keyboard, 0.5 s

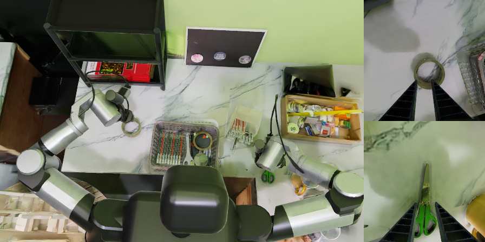R 424 1166 194, 28 96 7, 96 -27 -10, 34. L -231 1063 392, 11 96 28, 94 0 -35, 27. Camera 1186, 2 94 33, 100 -2 0

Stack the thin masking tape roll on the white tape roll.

R> a3 r26 s1 z2 L> d26 r1 s5
